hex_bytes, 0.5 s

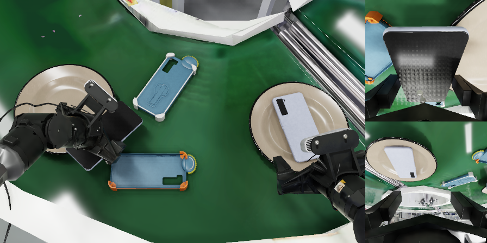R 240 679 238, -17 74 65, -96 1 -26, 83. L -144 788 325, 31 88 35, -73 -1 68, 75. Camera 871, 3 91 41, 100 -3 0

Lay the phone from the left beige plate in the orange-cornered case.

8008008008008008000007AC59F84EA48803C00406
